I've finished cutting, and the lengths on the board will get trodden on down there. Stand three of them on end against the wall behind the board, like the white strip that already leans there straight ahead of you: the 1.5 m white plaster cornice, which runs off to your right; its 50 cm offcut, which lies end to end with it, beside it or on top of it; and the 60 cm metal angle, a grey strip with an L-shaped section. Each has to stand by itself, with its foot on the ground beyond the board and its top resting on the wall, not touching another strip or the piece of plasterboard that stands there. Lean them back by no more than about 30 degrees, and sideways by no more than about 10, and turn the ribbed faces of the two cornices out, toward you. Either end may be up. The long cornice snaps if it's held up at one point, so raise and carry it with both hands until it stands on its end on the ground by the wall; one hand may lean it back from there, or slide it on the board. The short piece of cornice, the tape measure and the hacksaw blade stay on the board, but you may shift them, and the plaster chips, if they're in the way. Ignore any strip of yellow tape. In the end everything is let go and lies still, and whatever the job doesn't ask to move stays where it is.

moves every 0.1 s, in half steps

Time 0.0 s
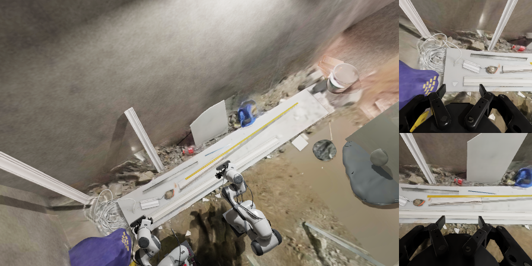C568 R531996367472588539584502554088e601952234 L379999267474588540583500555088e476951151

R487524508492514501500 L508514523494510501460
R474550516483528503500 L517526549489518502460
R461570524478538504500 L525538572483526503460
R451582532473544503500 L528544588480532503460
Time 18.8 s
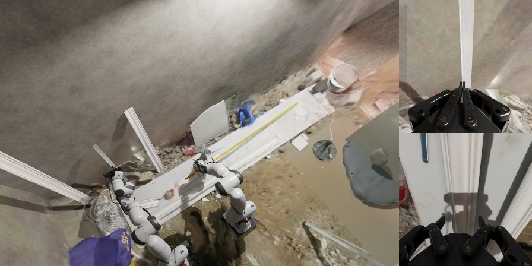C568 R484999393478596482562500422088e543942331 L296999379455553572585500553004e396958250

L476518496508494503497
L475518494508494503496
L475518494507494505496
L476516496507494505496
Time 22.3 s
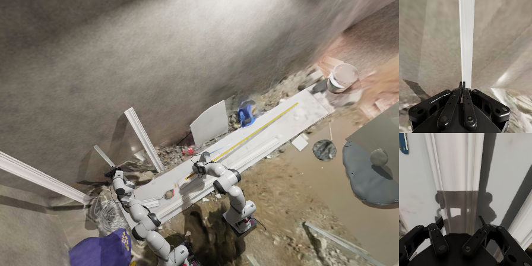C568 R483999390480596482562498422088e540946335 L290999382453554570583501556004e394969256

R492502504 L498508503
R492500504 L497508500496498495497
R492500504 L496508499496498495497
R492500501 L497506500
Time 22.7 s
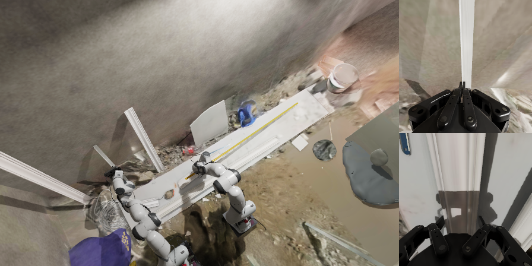C568 R483999391480596483562499421088e539947335 L290999382453555569583500556004e394969257

R496502499 L499504502
hold
hold
hold
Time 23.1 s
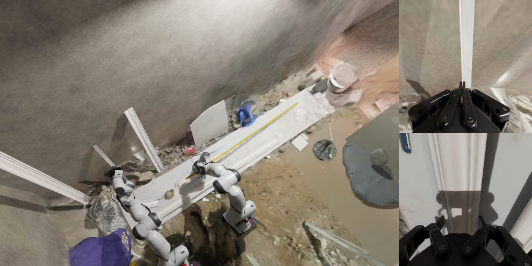C568 R482999391479596483561499421088e539947335 L290999382453556568583500556004e394969257

hold
hold
hold
R501498498502500501460 L500506500
R503498500502500501460 L499510502
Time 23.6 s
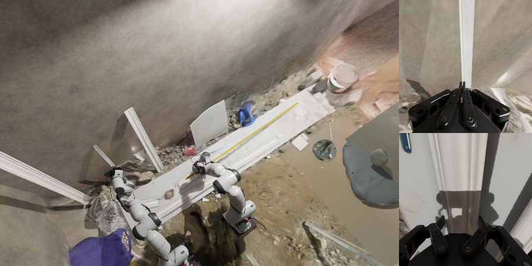C568 R482999391479596483562500421082e539947335 L290999382453556568583500556004e394969257

R502498497500500500460 L498514503
R501498498500500500460 L498516503
R501498498500500500460 L498516503
R501498498500500500460 L498516503
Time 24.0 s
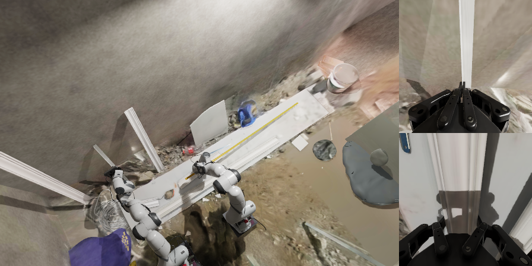C568 R482999391479596483562500421078e539947335 L290999383453556568583500556004e394970257

L498516503
L498516503
L498516503
L498516503
L498516503
L498516503
L498516503
L498516503
L498516503
L499516502
L499516502
R501484498 L500510500
R501470498 L501502498
R500442500500498500490 L501502498497500500533
R498412503503498500490 L501502498497500500533
R488394514510488500490 L501502498498500499531
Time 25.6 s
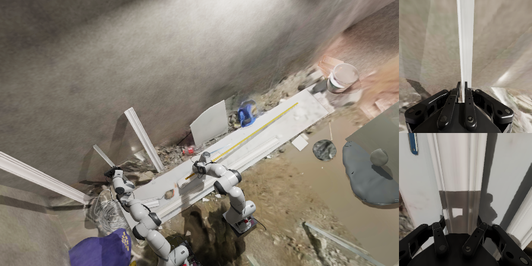C568 R481999391478596485562502422078e541944332 L290999382453557568583501556018e394970257

R482388522517480497490 L501498498500500500522
R475392532525470496490 L515480479500500500513
R469400537529464496490 L529462459
R467408543532460496490 L545446439
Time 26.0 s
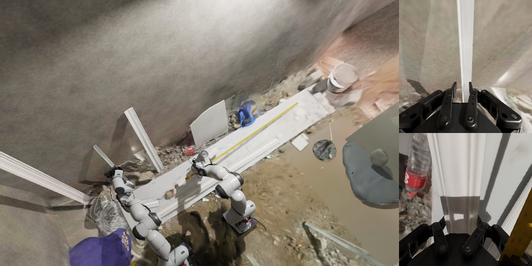C568 R477999395479598493572511432078e543938325 L290999382453556568583501556036e395968257

R467412550535458495490 L559438419
R464414558538456495490 L579440409493506500500
R462414564539456496490 L592448403487512501500
R458412566541456497490 L610466406478522504540
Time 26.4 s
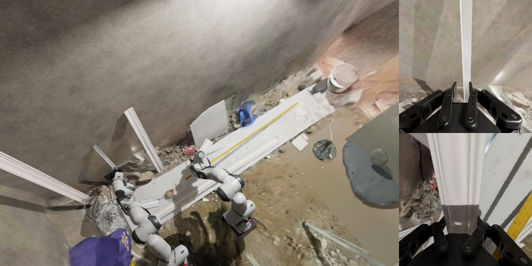C568 R472999401480598506585521451078e544935320 L295999375454557568583502555037e398957250

R456412569541456497490 L621482411469528505540
R456410569541456497490 L631502418462536505540
R456410569541456497490 L634510423457540506540
R455408571541456497490 L635514426455542508532
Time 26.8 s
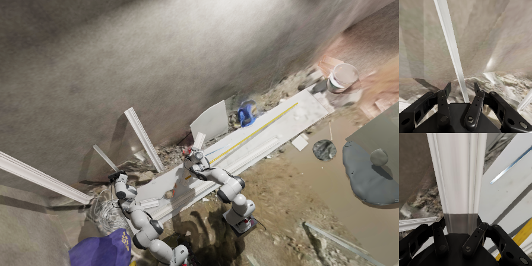C568 R466999408477595520593528475078e545934318 L309999368462566565591512541069e404946243

R455408571541456497490 L632514427455544508523
R455408571541456497490 L629514427455544508515
R455408571541456497490 L625514426457542509506
R451410573541458497490 L622516427459540510500
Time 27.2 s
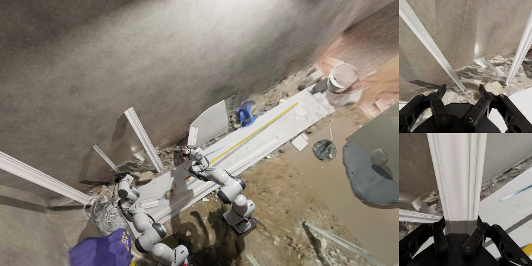C568 R461999415472591531595530498078e546933316 L322999363471577558596520521088e409940238

R448410574541458497490 L623518430461540510500
R445414579541460497490 L622522431463538508500
R443418582539462496490 L620522433465536507500
R439426587539466496490 L618524433468534507500
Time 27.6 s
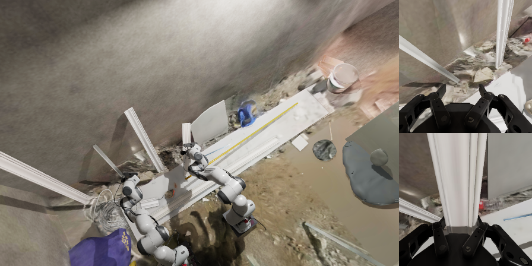C568 R454999424465584542593527524078e545933317 L338999357478586546597525499088e415935234

R434434593538470498490 L618524433470534508500
R430446600538474498490 L618528433471532507500
R427454608537476496490 L618528433473532508500
R427458610537478496490 L616528435474530506500
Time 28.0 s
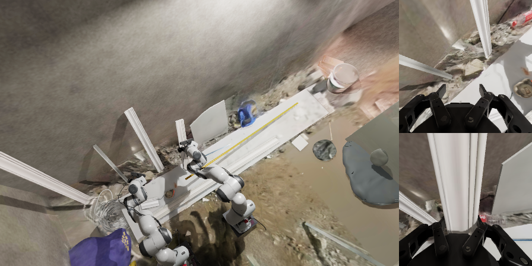C568 R447999431460577549590522538078e543935320 L350999353481591538595527485088e419933232

R423462612536482498490 L616530435477530506500
R420464615536484498490 L615530437477528506500
R416468612534486497490 L615530437478528504500
R413472613534488497490 L617530438478526504500
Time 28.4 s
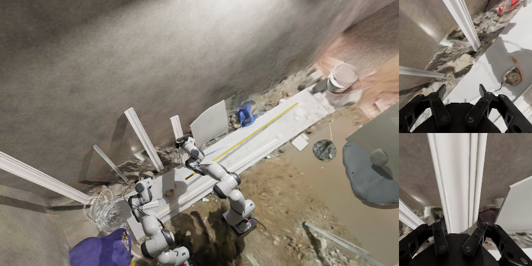C568 R439999445456570557586515548078e538942327 L364999348483594528591526469088e424931229

R413474613534490497490 L617530438478526504500
R412476612534492497490 L617530438479526505500
R412486612534492497490 L617530438480524503500
R410494610534492497490 L615530437480524503500
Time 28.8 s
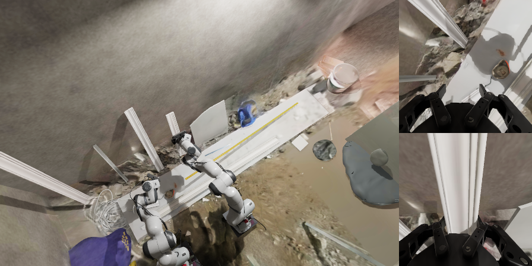C568 R432999455455564562585510551078e531950333 L376999344483596521588524458088e426930228

R410500608536492498490 L612530437480524503500
R420524593531492497490 L612530437479524505500
R429546577528492498490 L612530437479524505500
R435562564524492497490 L610530438479524505500
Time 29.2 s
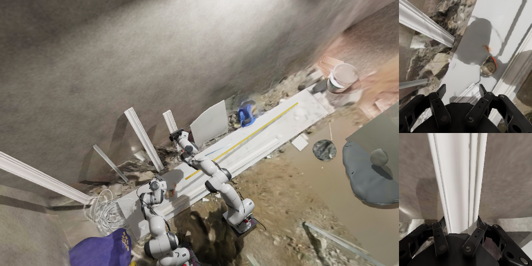C568 R424999467454558568585505553078e524964340 L391999339483598512582520446088e430929227

R444572549521494498490 L610530438479524505500
R451574539518494498490 L608530437479524505500
R455574529516494499490 L605530437479524505500
R456558521514496500490 L605530437480524503500
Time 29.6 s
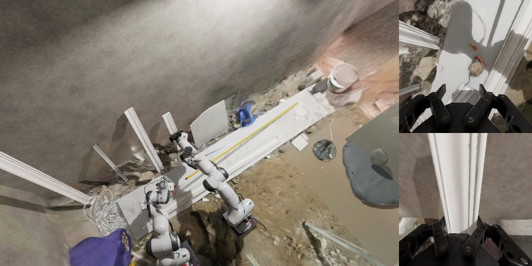C568 R422999472454556569584502554078e520976344 L405999334482598504576516437088e432929228

R460540516513496502490 L604530439480524503500
R462526512512498501490 L601530439479524505500
R463514511510498502490 L601532439479524505500
R464508509509498501490 L602536442479524505500
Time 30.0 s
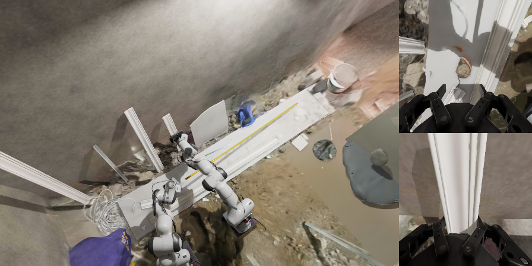C568 R422999473454556569584501555078e518982346 L416999330481598497570512430088e435929228

R465506507509498501490 L602540445480524503500
R467506509507498500490 L600546445479524502500
R467508509504498498490 L594550446479524502500
R469506510 L584550449480524503500
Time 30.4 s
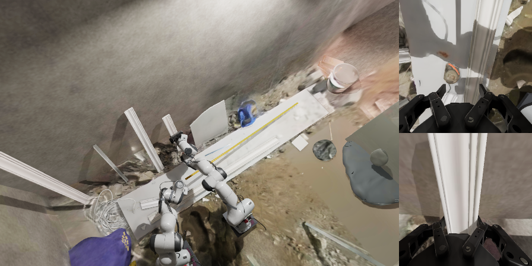C568 R421999473454556569583501555078e517985346 L430999325479597490563506423088e437930231

R469502510 L564538457483520503500
R470500508501498498490 L546540462487516501500
R471498509500498497490 L530538467490512500500
R471498509 L521538471493510500500
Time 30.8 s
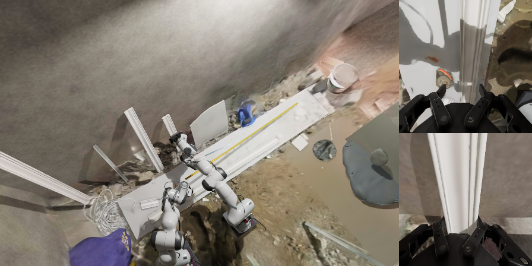C568 R420999473455558568584501555078e517987347 L436999321477596486559502419088e438931234

R473496510501498496490 L520538472493510500500
R474496509502496497490 L523534474496510499500
R475496507503496495490 L523530477497510498500
R475496507503496495490 L524526480498508499500
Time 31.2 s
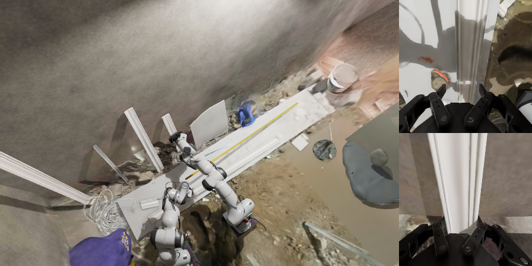C568 R420999474456559567584502554078e518988347 L436999319475595483558500418088e437933238

R475498507503496495490 L525524481500508497500
R475498507503494495490 L524524483500510497500
R475492507504496498490 L526522484500510497500
R480486508506496499490 L523516484500510497500
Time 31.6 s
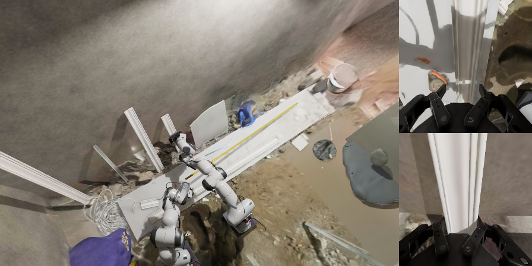C568 R419999474456561566584501554078e518989348 L437999318475595482557499418088e437934239

R481482509 L522512486502508497500
R483482507 L522508489502508497500
R484484506 L521506488502508497500
R488486504 L521506488502508497500
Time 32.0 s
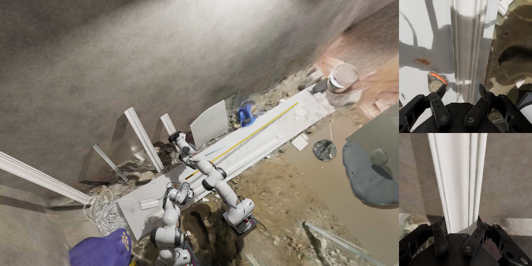C568 R418999475456560567583500555078e517991348 L437999318475595482557500418088e437934240

R490492500 L518504485501508496500
R493496500 L513502485500506497500
R497498498 L505498489
L500494493
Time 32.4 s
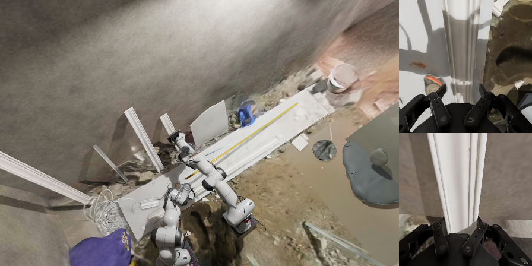C568 R417999475455559567583499556078e517992348 L440999317476595483555499416088e437934239

L497492498
L497490498
L497492498
L497494498
